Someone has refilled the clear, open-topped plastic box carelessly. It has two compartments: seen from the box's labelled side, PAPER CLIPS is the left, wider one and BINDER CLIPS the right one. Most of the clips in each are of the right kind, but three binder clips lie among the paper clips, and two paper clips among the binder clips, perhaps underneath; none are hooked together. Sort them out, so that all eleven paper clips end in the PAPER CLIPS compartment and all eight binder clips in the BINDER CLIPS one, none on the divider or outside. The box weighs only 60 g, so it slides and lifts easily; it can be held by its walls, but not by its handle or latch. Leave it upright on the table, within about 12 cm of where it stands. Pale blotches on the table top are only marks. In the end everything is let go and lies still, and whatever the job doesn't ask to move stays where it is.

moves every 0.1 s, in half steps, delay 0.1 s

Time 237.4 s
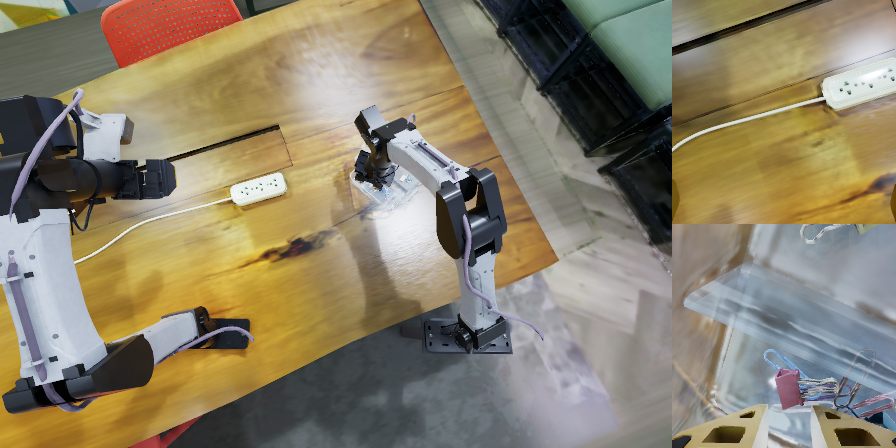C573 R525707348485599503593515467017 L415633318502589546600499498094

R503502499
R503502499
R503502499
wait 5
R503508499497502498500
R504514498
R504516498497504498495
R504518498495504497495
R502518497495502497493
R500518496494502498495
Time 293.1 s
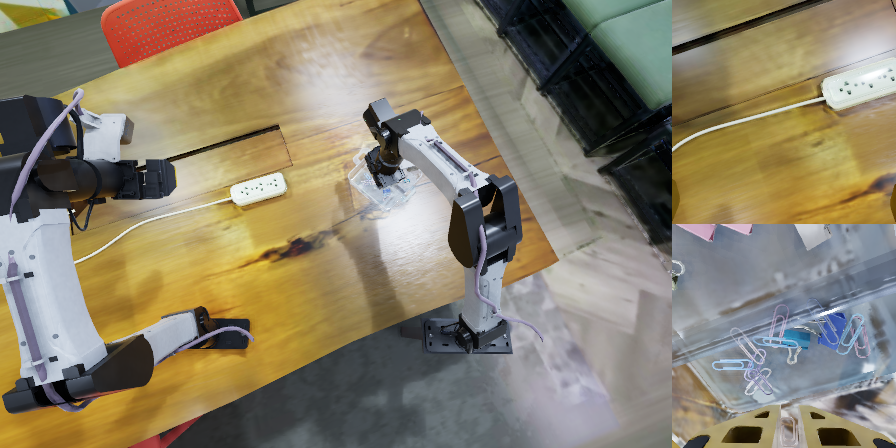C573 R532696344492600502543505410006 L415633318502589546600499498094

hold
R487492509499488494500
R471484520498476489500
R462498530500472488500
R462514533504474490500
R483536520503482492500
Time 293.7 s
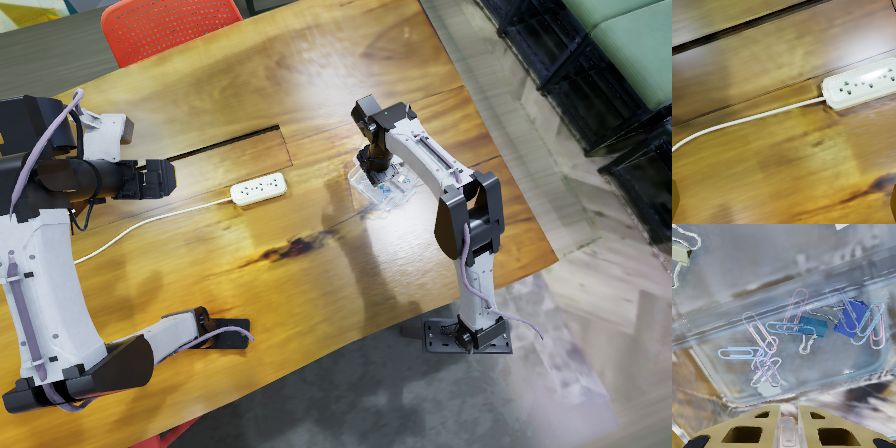C573 R527698346499600498552499414006 L415633318502589546600499498094

R499548509500490496500
R504540505501494498500
R506536499
R504524500499496497514
R504514500498496499507
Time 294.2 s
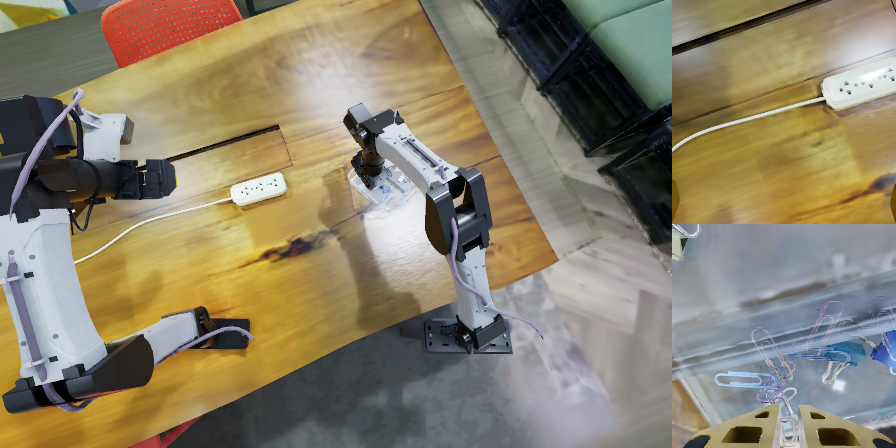C573 R527706347501600497554497416011 L415633318502589546600499498094

R503506502
R503502502
R503502502
R503502502
R503502502
R500490507503498502500
R498480511505498503500
R497446512510498504500
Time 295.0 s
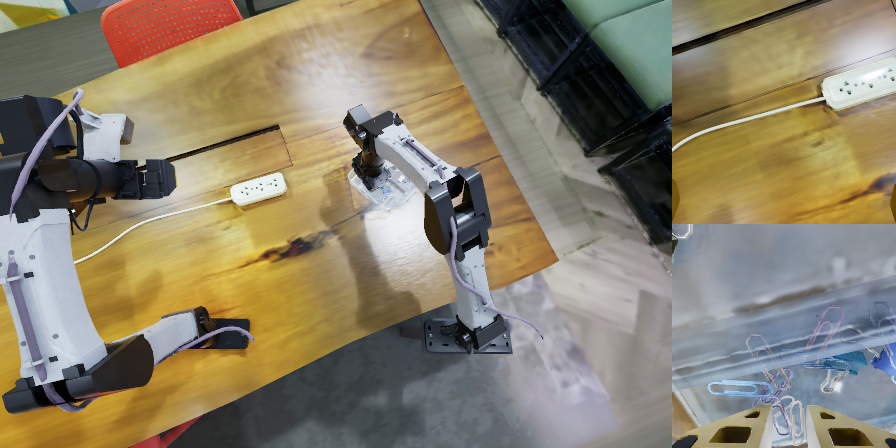C573 R527706347501600497555497417013 L415633318502589546600499498094

R496414514513498506500
R501390517514504509500
R505372522516508512500
R519396512515520514504
R526426504512526515500
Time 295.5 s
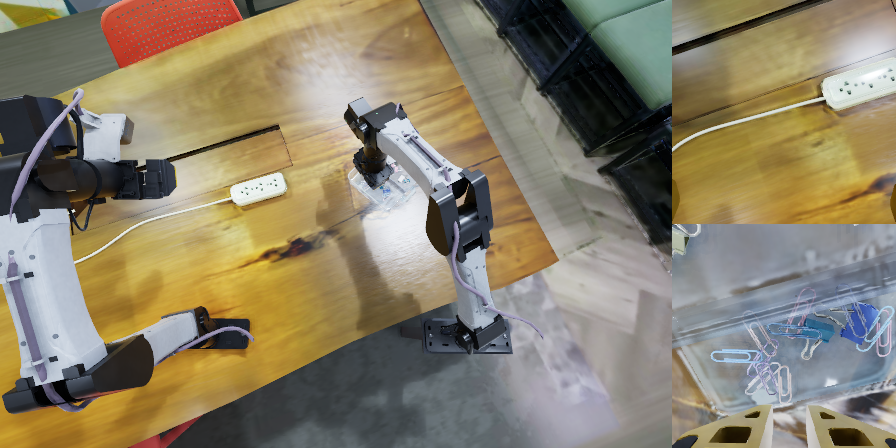C573 R527696346501600497554497416015 L415633318502589546600499498094

R532454494504528512500
R519482496502520508500
R504492498501512506500
R496492500504506505500
R493492503504504505500
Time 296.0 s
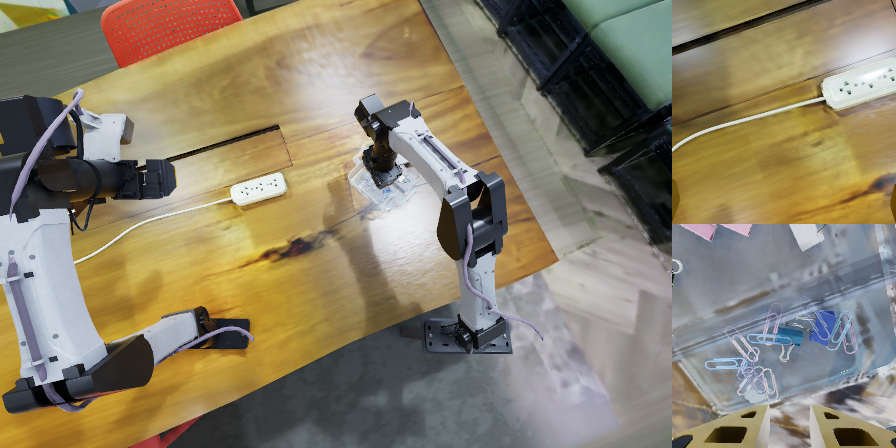C573 R532695344501600497545497411017 L415633318502589546600499498094

R494496501
R494498501501502503500
R496502500
R496504500
R496504500
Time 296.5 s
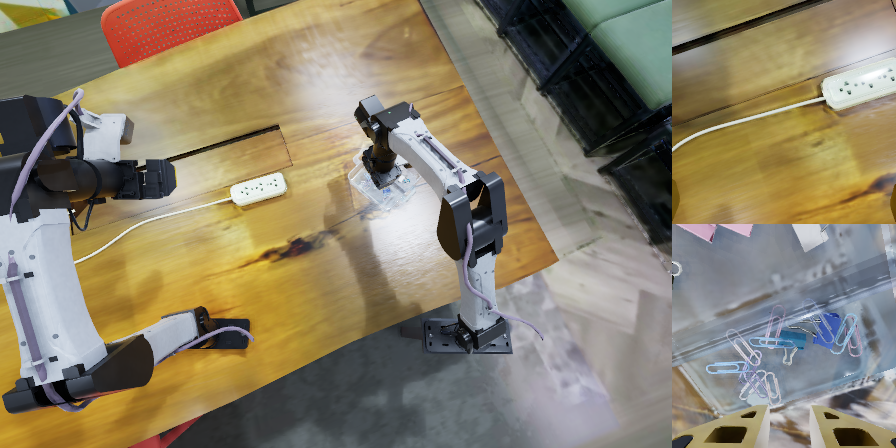C573 R532696345500600497545497411017 L415633318502589546600499498094

R496502500
R496500500
R496500500
R496500500
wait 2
R496500500
R496500500
hold
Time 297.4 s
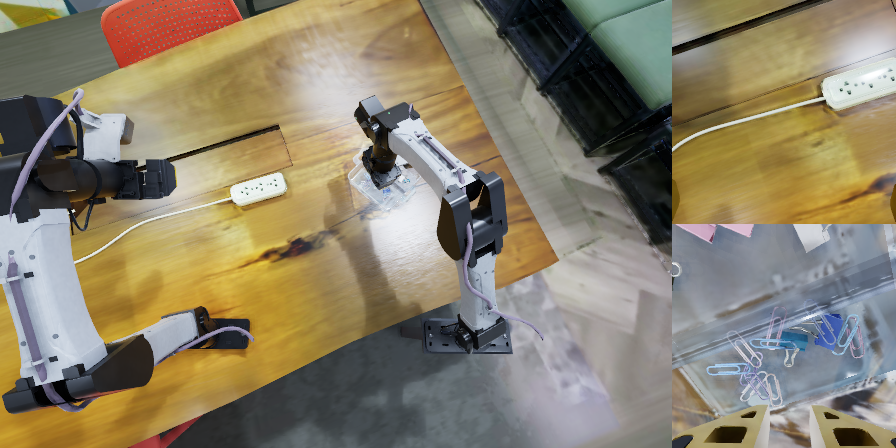C573 R531697345500600498544498410017 L415633318502589546600499498094

hold
hold
hold
hold
hold
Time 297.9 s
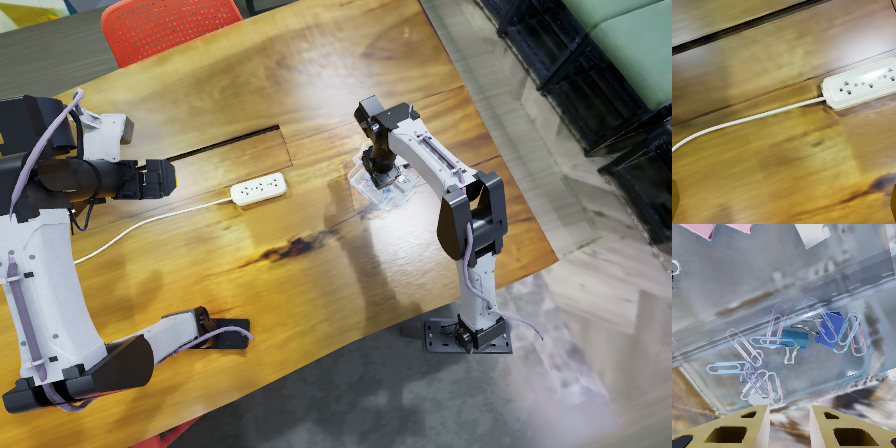C573 R531697345499600497544498410017 L415633318502589546600499498094

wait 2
R500514500499502497500
R500526500500504496500
R501536498500504496500
R504538498499504494500
R508530498
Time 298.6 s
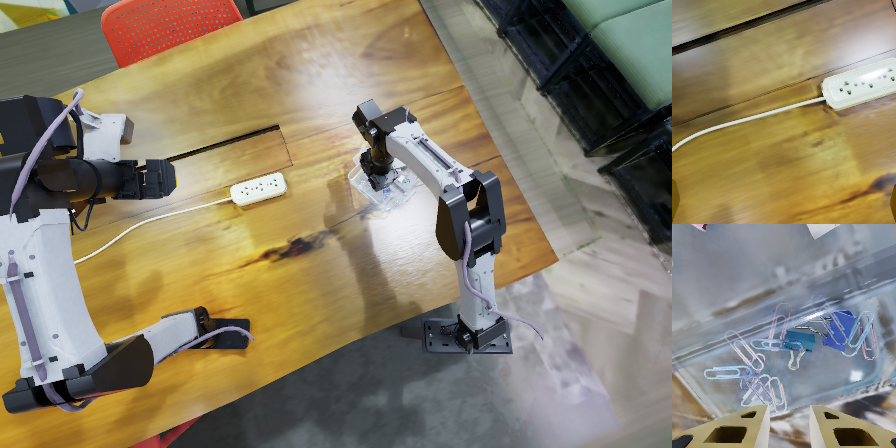C573 R530701344499600498543498410017 L415633318502589546600499498094

R509524501
R509520501
R509522501
R509518501
R509518501
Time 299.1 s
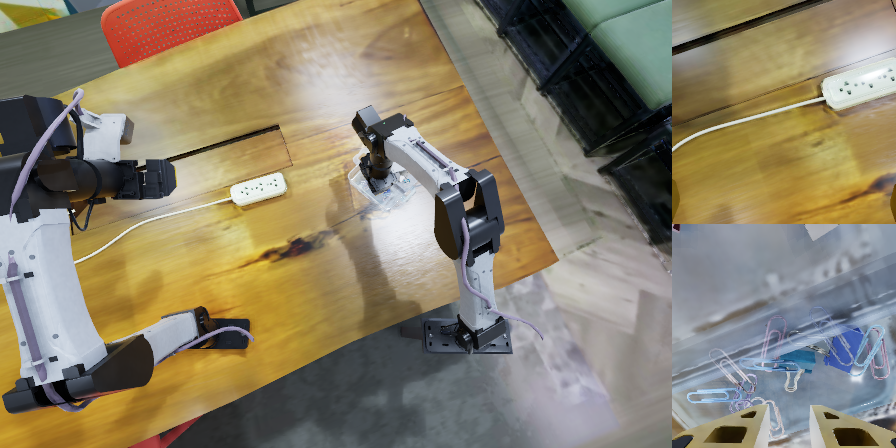C573 R530705344499600497542498409017 L415633318502589546600499498094

R508518503
R508518503
R508514503
R508508503
R508504503
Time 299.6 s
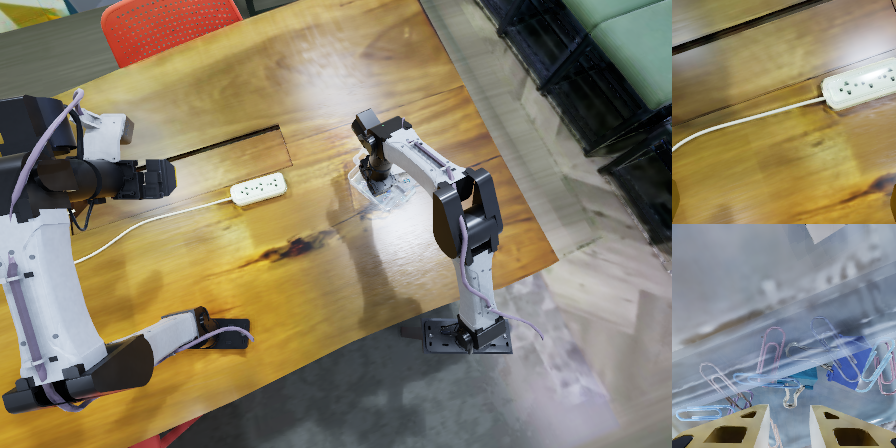C573 R530707344499600497542497409017 L415633318502589546600499498094

R508504503
R508504503
R508504503
R508502503
R508504503
R507502504
R507502504
R507502504
R507502504
R507502504
R505502503
R505502503
hold
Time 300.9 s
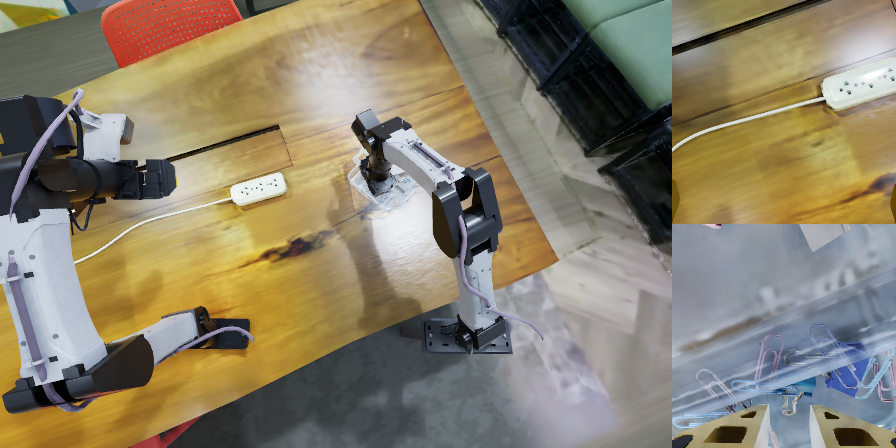C573 R531707344501600497542497409017 L415633318502589546600499498094

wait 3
R501502503
R502504504
R502504504
R502506504
R502512501499500497500
R503516499
R503518499497500498495
R504520498497500498495
R504520498497500498495
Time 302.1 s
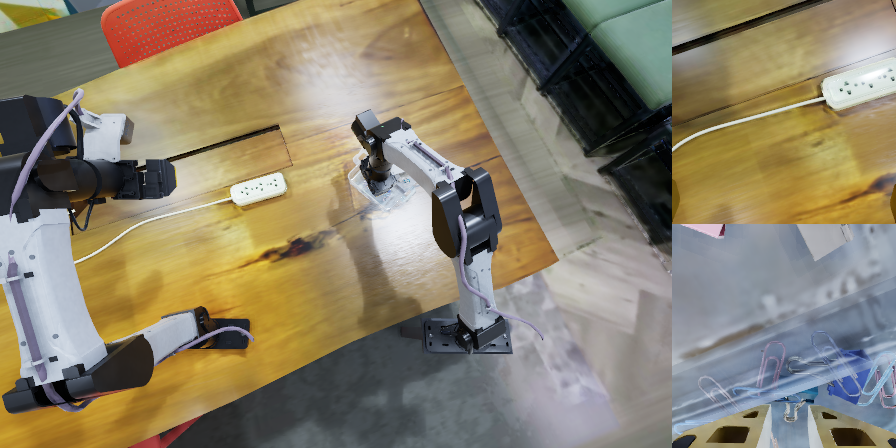C573 R531708345502600498542498409013 L415633318502589546600499498094

R504522493495500497495
R504522493495500497495
R506522490493500496495
R506524490493500496500
R506524490492500497500
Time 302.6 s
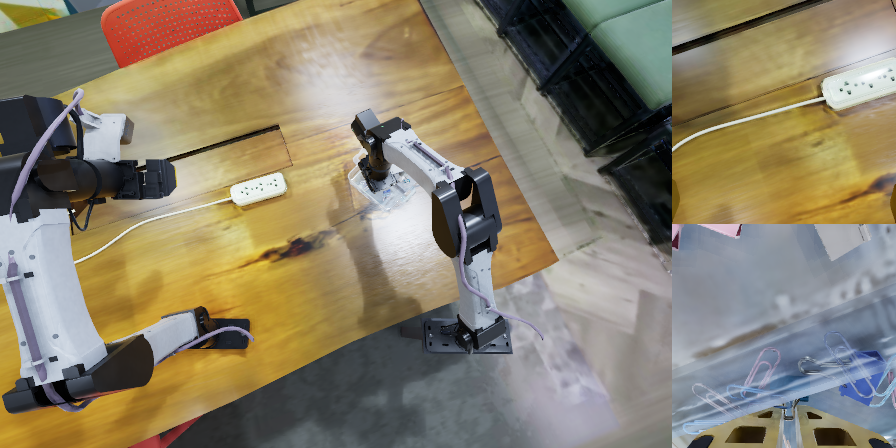C573 R531708346501600499542499409004 L415633318502589546600499498094

R498482506503500502500
R489440521516500508500
R488420526518500509507
R487402527518500509500
R487386525518500509500
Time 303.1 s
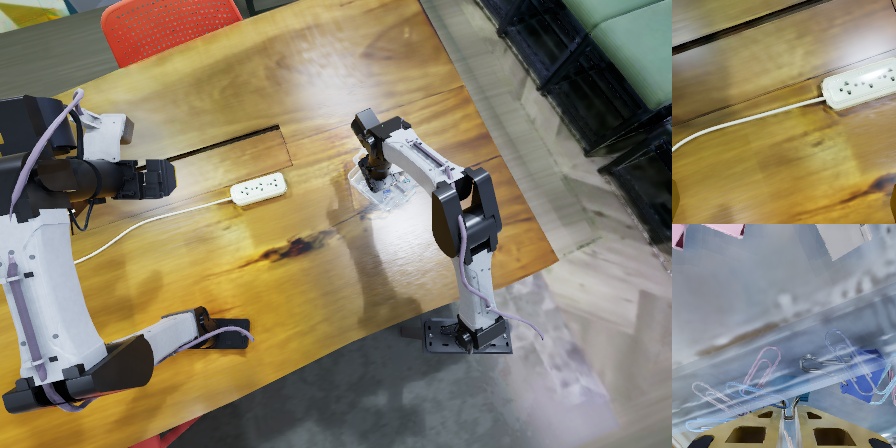C573 R530705346501600500542499409004 L415633318502589546600499498094

R490380520516500508500
R497396505510500506500
R503412495507500504500
R503444495505500503500
R498464503507500504500
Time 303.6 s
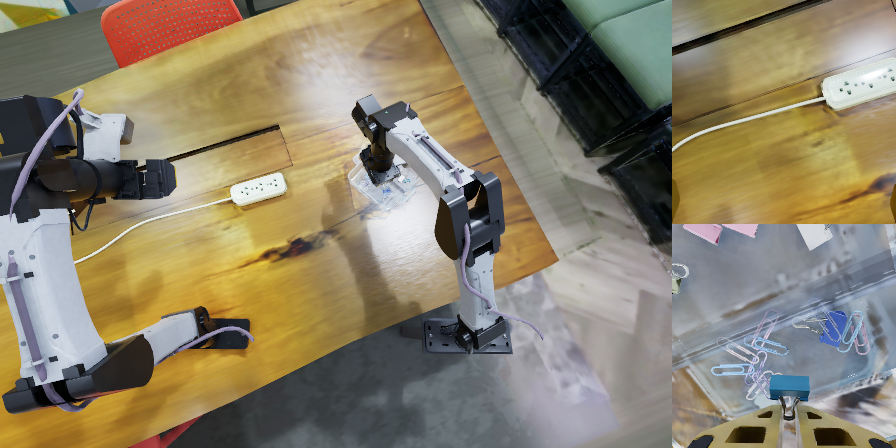C573 R531696345502600498542497409004 L415633318502589546600499498094

R496474507507500504500
R497482505507500504500
R498486503505500503500
R499492502
R501498498502500501500
R501502498500500500500
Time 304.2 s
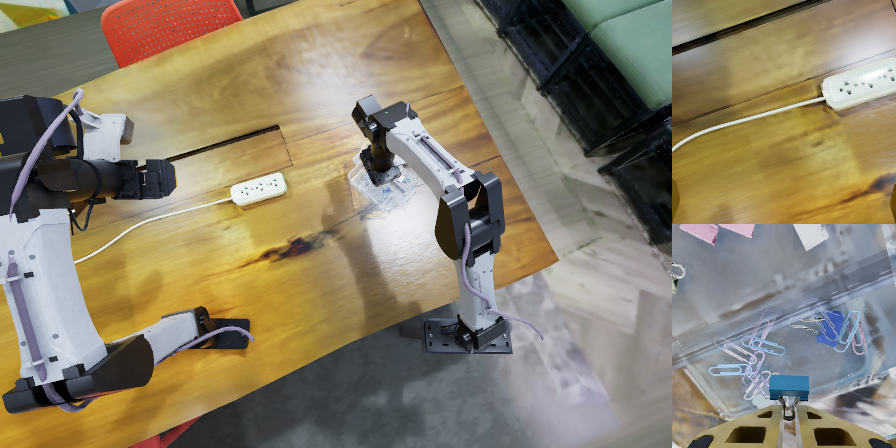C573 R531696345502600498542497409004 L415633318502589546600499498094

R501502498
hold
hold
hold
hold
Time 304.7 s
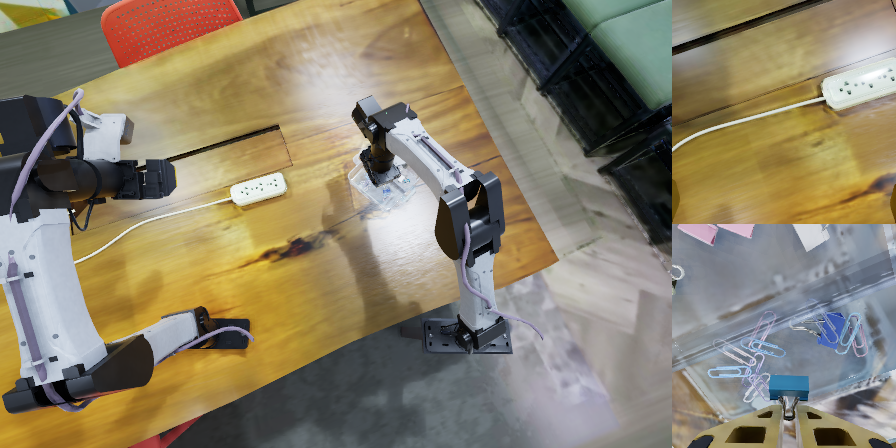C573 R531697345502600498542497409004 L415633318502589546600499498094

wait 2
R500496500
R498496499
R500496500
R500494500
R500494500
R499494502
R499494502
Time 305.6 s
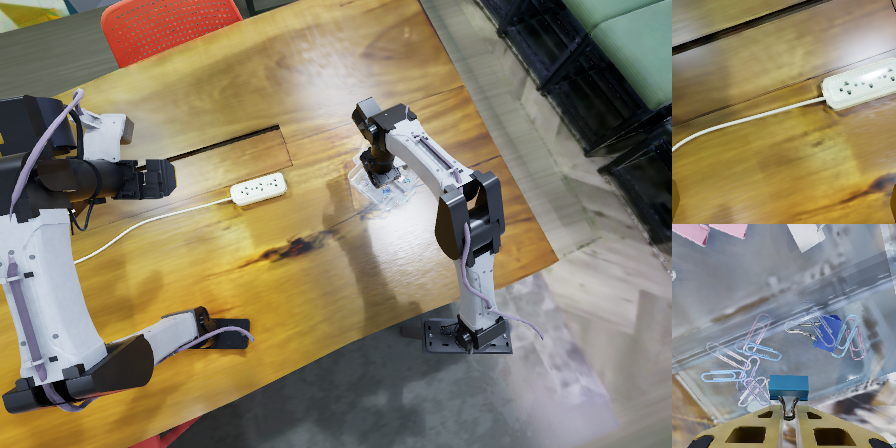C573 R531698345503600497542497409004 L415633318502589546600499498094

R507480519501498503500
R516466538501496506500
R517466551501480513500
R522480554499468516500
R523494546494456517500
R518500542493448519500
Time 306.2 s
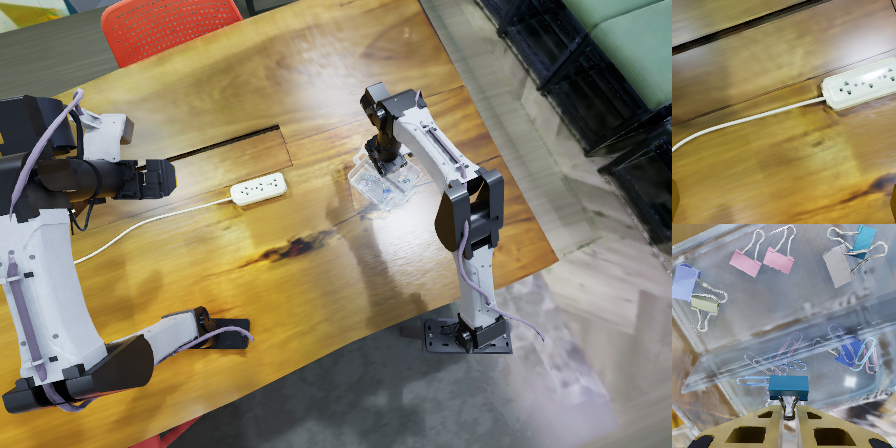C573 R535694352500600497551497414004 L415633318502589546600499498094

R512512541494450520500
R509520539497454519500
R504520524501468517500
R499516513503480514500
R497522505502488511500
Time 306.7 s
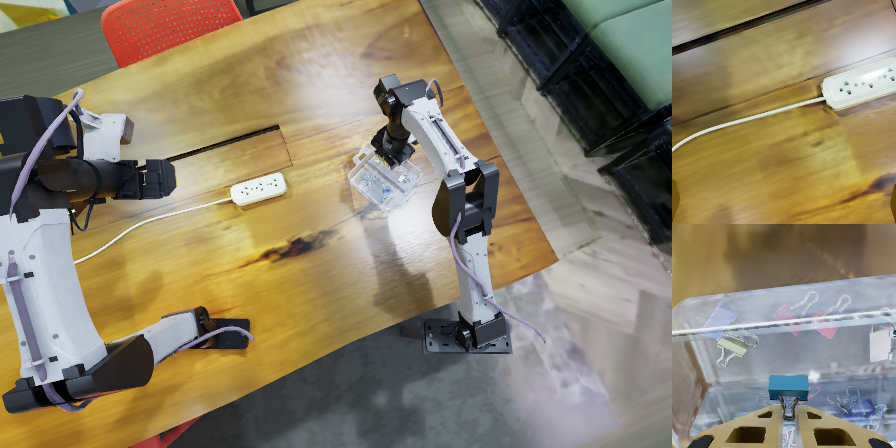C573 R538699358494600494569499428004 L415633318502589546600499498094

R498526499498494506500
R499512497498496506514
R500498500500498507508
R500494500500498507500
R499490502500498507500
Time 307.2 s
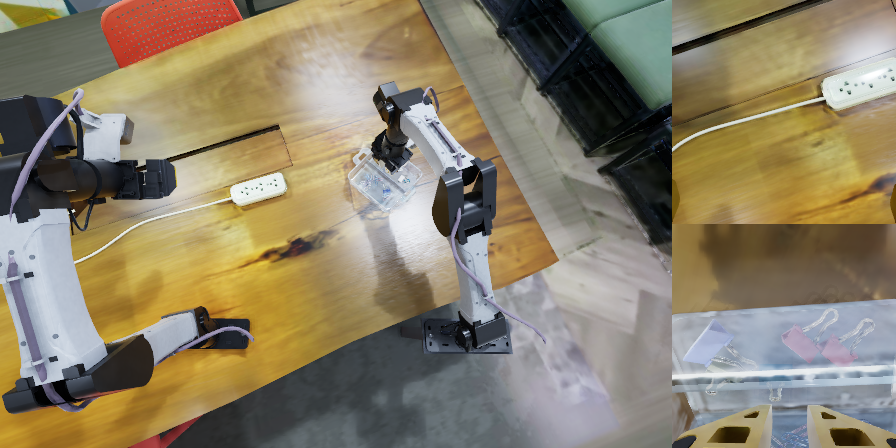C573 R538705357494600492571499429012 L415633318502589546600499498094

R498486503500498507500
R498486503500498507500
R497486505502498508500
R496476510505498508500
R495468511505498508500
R495446511506498509500
R493426515510498511500
R492410505512496508500
R490398496516492505500
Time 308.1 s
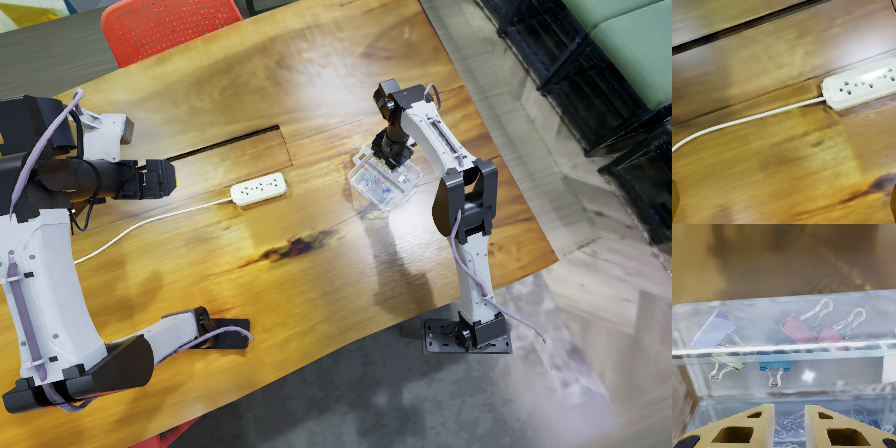C573 R538701357494600492571498430012 L415633318502589546600499498094

R491412485519482496505
R493428477524472489505
R495452459522464481507
R498470454521460475505
R507474455520460472507
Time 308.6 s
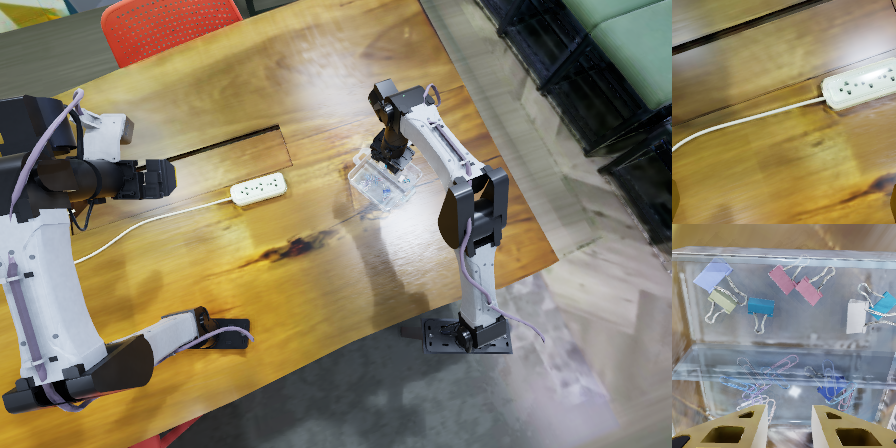C573 R537694350503600499580497441020 L415633318502589546600499498094

R510468459522462473505
R510464466521466475505
R508464472520470480500
R508478488514480485500
R507488497508490491500
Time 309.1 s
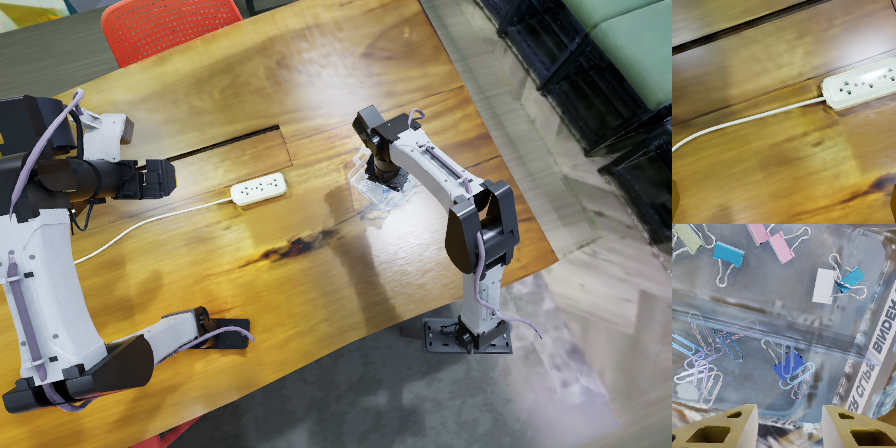C573 R538694341517598509590488458027 L415633318502589546600499498094

R505494503505496496500
R502498504
R501502503503498499500
R499504502501498498500
R499506502499500497500
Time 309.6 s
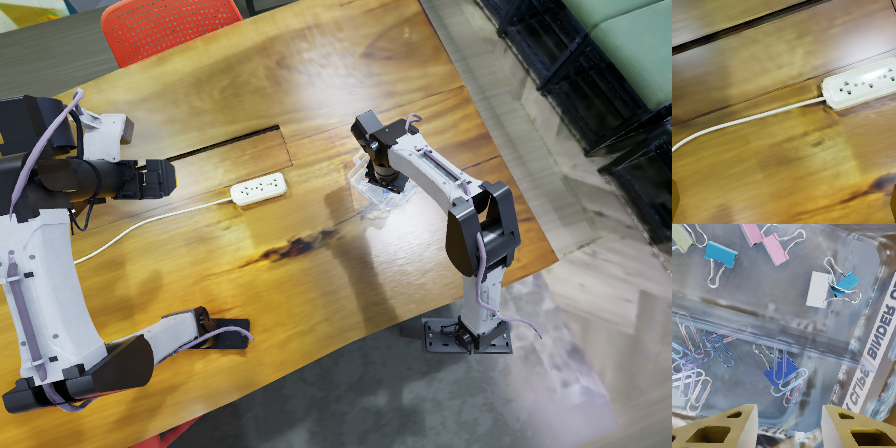C573 R539696341519598511590487458027 L415633318502589546600499498094

R499508502
R497508501
R497506501
R497504501
R497502501
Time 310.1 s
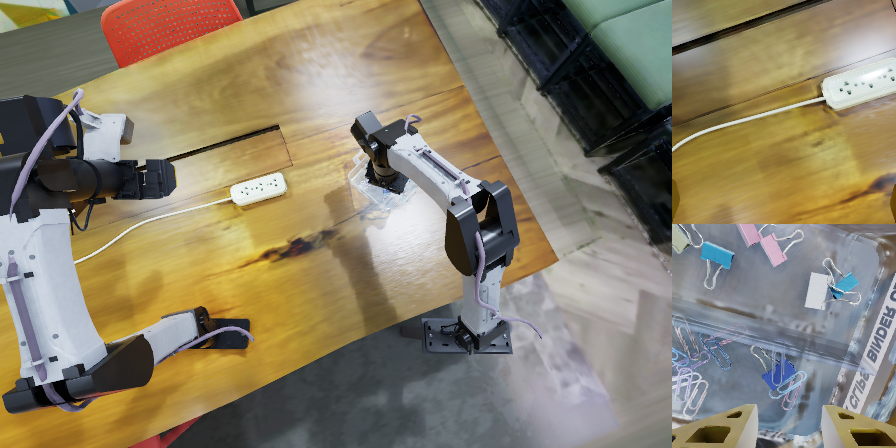C573 R539696341520597510590486458027 L415633318502589546600499498094

R497502501
R497504501
R497504501
R497502501
R497504501
R497504501
R497504501
R497502501
R497504501
R497514501
R497526501502500497500
R499536497
R500538496
R500528496
R502522497
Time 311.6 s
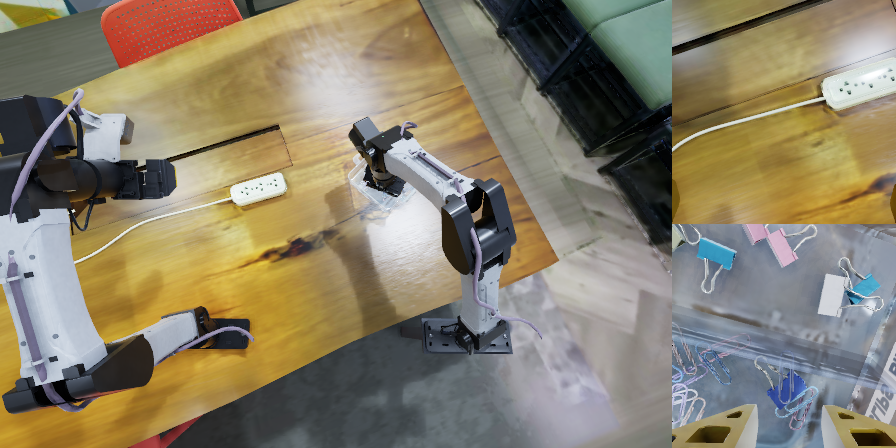C573 R538702342521597512590486458027 L415633318502589546600499498094

R499518497
R499520497
R500518496
R499518497
R499518497
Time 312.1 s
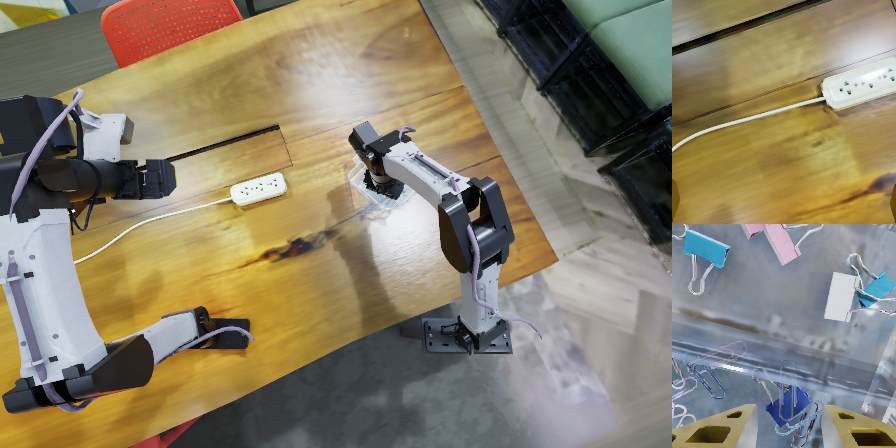C573 R538705341521597512590486458027 L415633318502589546600499498094

R498516499
R499512497
R499506497
R499504497
R498504499
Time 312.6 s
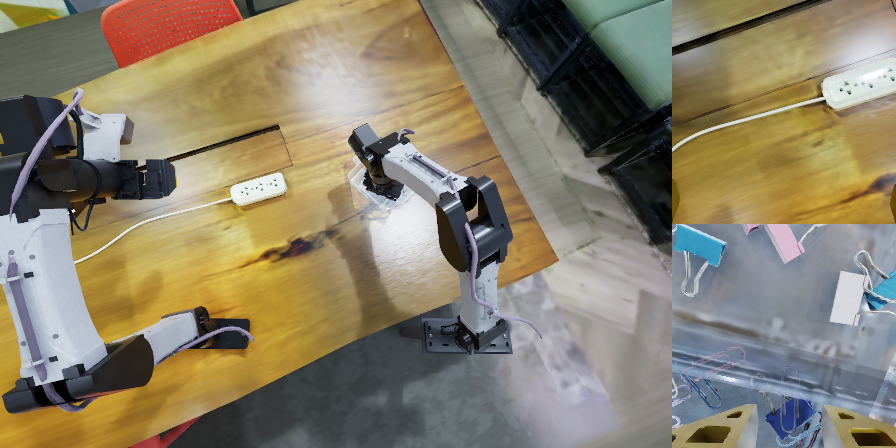C573 R538707341521597511589486458027 L415633318502589546600499498094

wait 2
R500508500
R500514500498500499500
R502516497497502498495
R503516495497500498495
R503516495497500498495
R504518493495500497495
